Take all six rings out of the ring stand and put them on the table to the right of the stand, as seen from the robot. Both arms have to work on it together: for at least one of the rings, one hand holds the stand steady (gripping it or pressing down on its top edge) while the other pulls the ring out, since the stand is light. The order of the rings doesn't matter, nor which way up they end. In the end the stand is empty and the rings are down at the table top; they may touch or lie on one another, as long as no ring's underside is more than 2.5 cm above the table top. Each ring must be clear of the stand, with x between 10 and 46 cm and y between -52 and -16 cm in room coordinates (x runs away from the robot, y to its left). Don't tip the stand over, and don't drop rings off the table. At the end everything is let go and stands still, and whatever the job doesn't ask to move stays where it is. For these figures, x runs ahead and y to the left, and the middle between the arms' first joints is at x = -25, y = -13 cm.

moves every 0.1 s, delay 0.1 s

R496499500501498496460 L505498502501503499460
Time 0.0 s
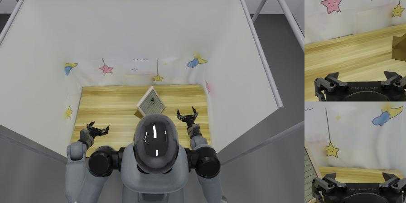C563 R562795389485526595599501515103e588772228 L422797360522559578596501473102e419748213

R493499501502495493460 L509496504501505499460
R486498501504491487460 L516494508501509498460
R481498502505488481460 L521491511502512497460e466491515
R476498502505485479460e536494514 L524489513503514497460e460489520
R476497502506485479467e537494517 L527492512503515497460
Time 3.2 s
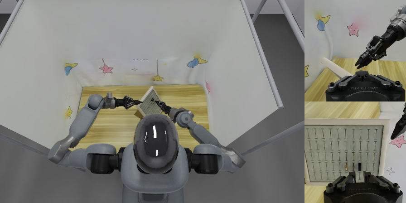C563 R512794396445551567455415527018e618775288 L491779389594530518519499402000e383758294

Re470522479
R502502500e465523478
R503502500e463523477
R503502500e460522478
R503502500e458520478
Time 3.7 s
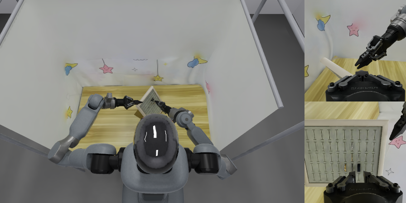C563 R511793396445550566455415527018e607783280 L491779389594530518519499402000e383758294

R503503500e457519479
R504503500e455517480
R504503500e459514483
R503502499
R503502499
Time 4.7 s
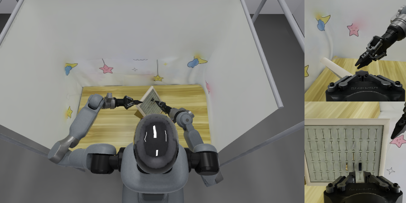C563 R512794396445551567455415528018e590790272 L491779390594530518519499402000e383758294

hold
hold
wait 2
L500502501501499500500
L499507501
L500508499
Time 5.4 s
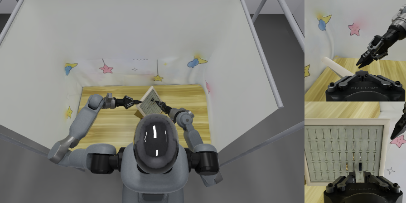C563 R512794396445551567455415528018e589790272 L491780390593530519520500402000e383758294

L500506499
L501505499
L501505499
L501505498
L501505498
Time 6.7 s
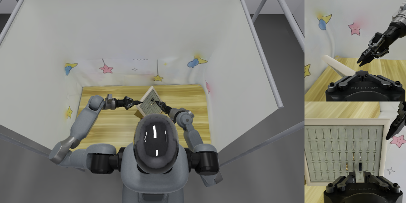C563 R512794396445551567455415528018e589790272 L491782391594529520520501402000e384759293

L500507498
L500507498
L499507497
L499507497
L499507498
R495502507500499500500 L499507498
R490505514500498501500 L499507498
R487508518 L499507498
R487510517e504500520 L499507498
R489508512e508498517 L499507498
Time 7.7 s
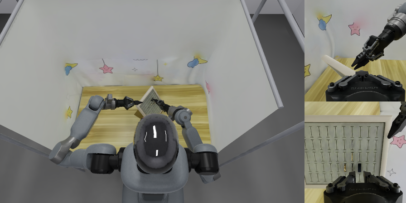C563 R508796401444550566456415527018e587791276 L491782391594529520520501402000e384759293

R494506508 L499507498
R496503505 L499507498
R497502503 L499507498
R497500502e507498505 L499507498
R498499501e507498504 L499507498
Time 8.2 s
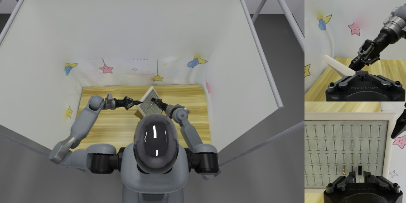C563 R506799404444551566455415528018e589791281 L491782391594529520520501402000e384759293

L499507498
L499507498
L499507498
L499507498
L499507498
L499507498
R500500500500500500483 L499507498
R500500500500500500483 L499507498
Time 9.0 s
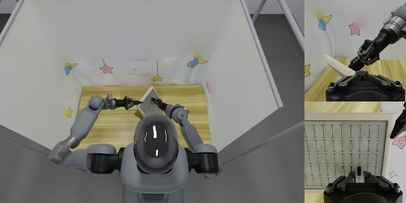C563 R505798404444550566455415527014e590790282 L491782391594529520520501402000e384759293

R500500500500500500490 L499507498
R500500500500500500494 L499507498
R500500500500500500494 L499507498
R500500500500500500494 L499507498
R502499499 L499507498
R504498498 L499507498
R508495495 L499507498
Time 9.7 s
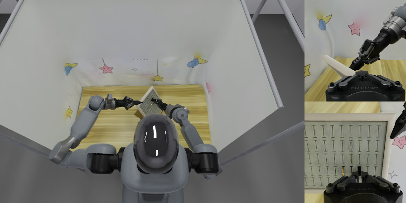C563 R506798404444550566455415527008e591790281 L491782391594529520520501402000e384759293

R511493492 L499507498
R515497493 L499507498
R517503494e515494490 L499507498
R512504497 L499507498
R505502499 L499508498
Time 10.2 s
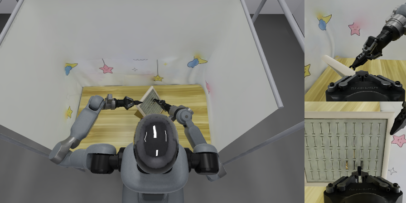C563 R511797401444550566455415527008e595788278 L491782391594529520520501402000e384759293

L499508498
L499507498
L499507497
L499508497
L499507498
L499507498
R511507498499503501494 L499507498
R522514496497505501494 L499507498
R536527494495508501494 L499507498
R544532495495510502494 L499507498
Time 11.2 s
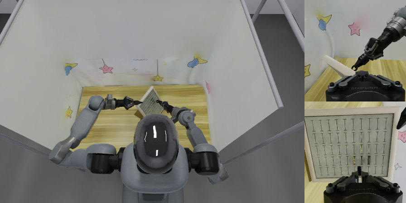C563 R518801400446551567458415531008e597787274 L491782391594529520520501402000e384759293

R545541496494510502494 L499507498
R543545499494509501494 L499507498
R540548502494509501494 L499507498
R538549504494509501494 L499507498
R530542503495507501494 L499507498
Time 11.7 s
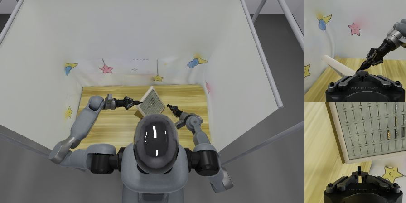C563 R538820401456555571467417544008e600784264 L491782391594529520520501402000e384759293

R523534503496505501494 L499507498
R512521501498503501494 L499507498
R504514500 L499507498
R500507500499500500514 L499507498
R500504500499500500509 L499507498
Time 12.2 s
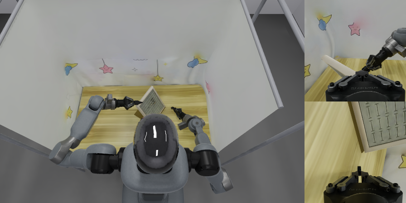C563 R546832402459558571471418550008e599784262 L491782391594529520520501402000e384759293

R499501500500500500506 L499507498
L499507498
L499507498
L499507498
R503493491 L499507498
R507484482 L499507498
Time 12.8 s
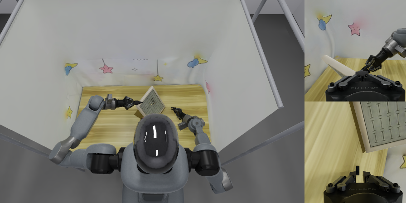C563 R545832401459558571471418550016e600784262 L491782391594529520520501402000e384759293

R493472484502496499500 L499507498
R475464491504493498500 L499507498
R458458496506490498500 L499507498
R452455499507489498500 L499507498
R451453500507489498500 L499507498
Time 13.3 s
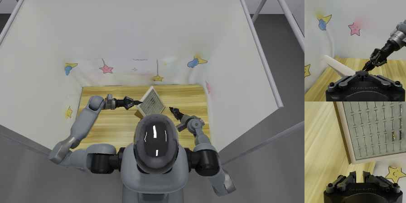C563 R536817396454555569465417543016e601783260 L491782391594529520520501402000e384759293

R451453500506489498500 L499507498
R455459502506491498500 L499507498
R460465504506492499500 L499507498
R469485509503495500500 L499507498
R478500515 L499506498
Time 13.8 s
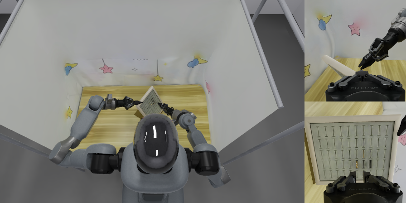C563 R514799396444550566457414529016e598786271 L491782391594529520520501402000e384759293

R489506510 L499506498
R497503504 L499506498
R501500501 L499506498
L499506498
L499506498
L499506498
L499506498
L499506498
R497502505501499499500 L499506498
R494504509 L499506498
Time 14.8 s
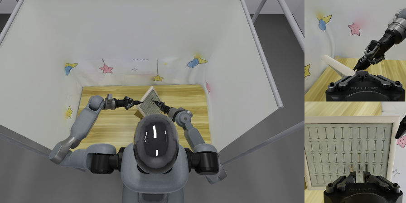C563 R510800399444550566456414528016e595788276 L491782391594529520520501402000e384759293

R493506508 L499506498
R494505506 L499506498
R496504504 L499506498
R497502503 L499506498
R498501501 L499506498
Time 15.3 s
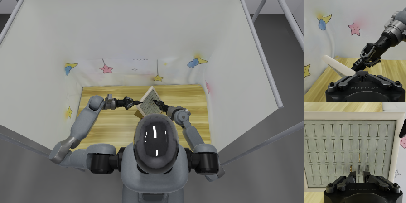C563 R508802403444550566455415527016e593789279 L491782391594529520520501402000e384759293

L499506498
L499506498
L499506498
L499506498
L499506498
L499506498
L499506498
R500500500500500500485 L499506498
R500500500500500500485 L499506498
R500500500500500500492 L499506498
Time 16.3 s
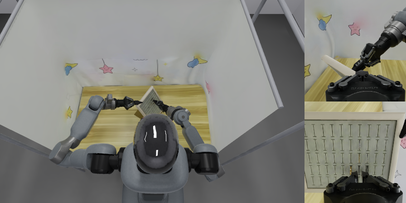C563 R508802403444550566455415527005e593789279 L491782391594529520520501402000e384759293

L499506498
L499506498
L499506498
R501499499 L499506498
R503497498 L499506498
R508495494 L499506498
R511492492 L499506498
R515497493 L499506498
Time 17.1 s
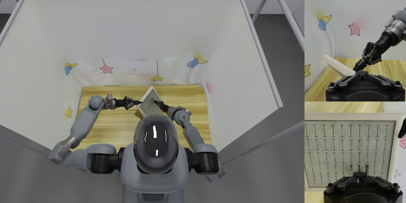C563 R509801401444550566456414527002e594789278 L491782391594529520520501402000e384759293

R518502495 L500507498
R513505497 L499507498
R506502499 L499507497
L499507498
L499507498
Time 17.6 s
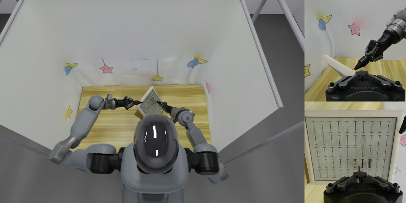C563 R514801400444550566455415527002e598787273 L491782391594529520520501402000e384759293

L499507498
L499507498
L499507498
L499507498
L499507498
R512506498499503500499 L499508498
R525513497497505501499 L499508498
R541523496495508502499 L499508498
R551528496495510502499 L499508498
R553536497494510501499 L499507498
R551540500494510501499 L499507498
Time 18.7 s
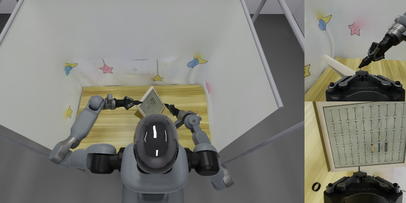C563 R530810399450552569462415536002e602784266 L491782391594529520520501402000e384759293

R548543504494510501499 L499507498
R546545505494509502500 L499508498
R538538505495507501500 L499508498
R532532503496506500500 L499507498
R515520502498503501500 L499507498
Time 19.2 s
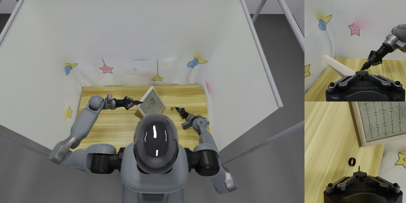C563 R553829402459558571470418549002e604782261 L491782391594529520520501402000e385759293

R506514500 L499507498
R500506500500500500514 L499507498
R499503500500500500513 L499508498
R498501500500500500510 L499508498
L499507498
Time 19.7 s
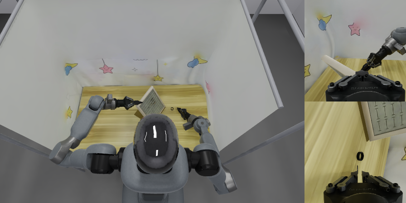C563 R555833402460558571471418550012e604782261 L491782391594529520520501402000e385759293

L499507498
L499507498
L499507498
R504492491 L499507498
R507483481 L499507498
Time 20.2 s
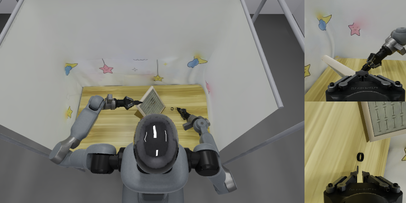C563 R554832401460558571471418550013e604782261 L491782391594529520520501402000e385759293

R489473484502496499500 L499507498
R467467491505492498500 L499507498
R449462496506490498500 L499507498
R444462497506490498500 L499507498
R442459499507489498500 L499507498
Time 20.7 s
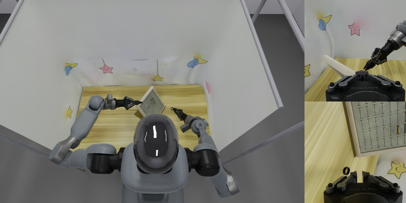C563 R542819395454555570464417542013e605780258 L491782391594529520520501402000e385759293

R442459499506489498500 L499507498
R448464501505491499500 L499507498
R453469503505492499500 L499507498
R466487509503495499500 L499507498
R475500515502497500500 L499507498
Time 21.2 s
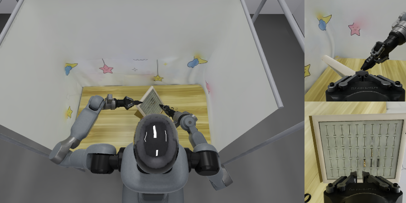C563 R517803395445551566456415529013e600785268 L491782391594529520520501402000e385759293

R489506510 L499507498
R496502504 L499507498
L499507498
L499507498
L499507498
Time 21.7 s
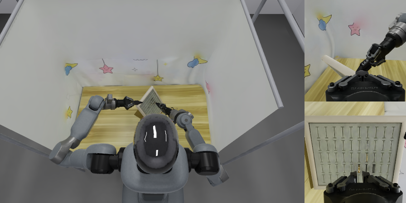C563 R512804398444550566456415527013e597787273 L491782391594529520520501402000e385759293

L499507498
L499507498
L499507498
R497503504 L499507498
R494506507 L499507498
R494506508 L499507498
R495505506 L499507498
R497503505 L499507498
R497502503 L499507498
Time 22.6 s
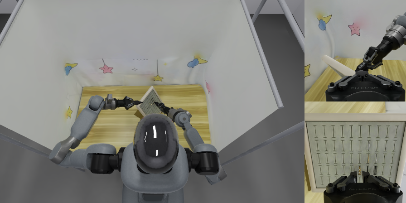C563 R510807401444550566455415527013e595788275 L491782391594529520520501402000e385759293

R499501502 L499507498
L499507498
L499507498
L499507498
L499507498
L499507498
L499507498
L499507498
R500500500500500500488 L499506498
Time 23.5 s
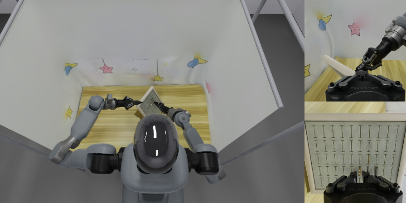C563 R509807401444550566455415527013e594789276 L491782391594529520520501402000e385759293

R500500500500500500488 L499506498
R500500500500500500493 L499506498
L499506498
L499506498
L499506498
R502499499 L499506498
R504498497 L499506498
R508495494 L499506498
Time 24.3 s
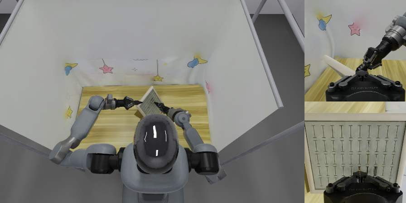C563 R510806401444550566455415527003e595788275 L491782391594529520520501402000e385759293

R511493492 L499506498
R515497493 L499506498
R517502494 L499506498
R511503497 L499506498
R504501499 L499506498
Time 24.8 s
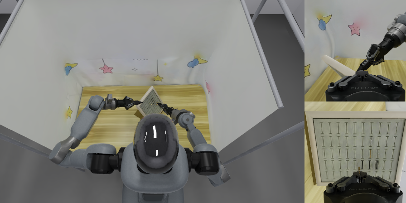C563 R516806399444550566455415527003e599786272 L491782391594529520520501402000e385759293

L499506498
L499507498
L499507498
L499506498
L499507498
L499507498
L499507498
R513507495498503501498 L499507498
R525514491496507502498 L499507498
R540526488494510502498 L499507498
R546532487494512503498 L499507498
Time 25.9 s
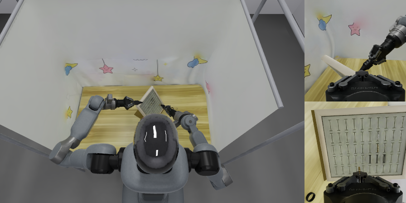C563 R523809396447551567459415533003e600785266 L491782391594529520520501402000e385759293

R549543490493512502498 L499507498
R544549492492511502498 L499507498
R536543495494510501498 L499507498
R528536496495508501498 L499507498
R513523498497504501498 L499507498
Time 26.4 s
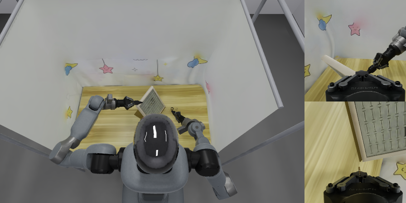C563 R543828393458557571470418548003e602781255 L491782391594529520520501402000e385759293

R505515500 L499507498
R500506500500500500514 L499507498
R499503500500500500511 L499507498
R499501500500500500509 L499507498
L499507498
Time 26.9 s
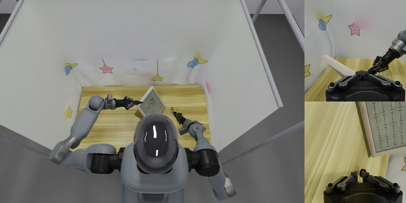C563 R546833393459558571471418550012e601781254 L491782391594529520520501402000e385759293

L499507498
L499507498
L499507498
R503493491 L499507498
R507485483 L499507498
R494474486502497499500 L499507498
R479467494503495498500 L499507498
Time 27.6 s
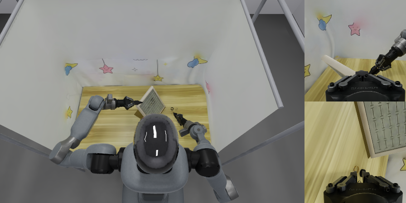C563 R546830389459558571471418550013e602779252 L491782391594529520520501402000e385759293

R463461500505493499500 L499507498
R456457504506491499500 L499507498
R453456505506491499500 L499507498
R453455505506491498500 L499507498
R452456504505491499500 L499507498
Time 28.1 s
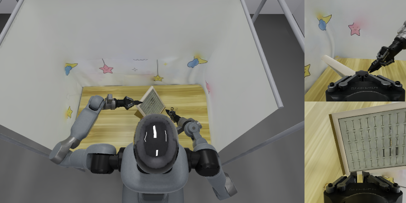C563 R526810388451554568461416538013e601782258 L491782391594529520520501402000e385759293

R452455505506491499500 L499507498
R459463507505493499500 L499507498
R464471507504494499500 L499507498
R474488512503496500500 L499507498
R480500515 L499507498
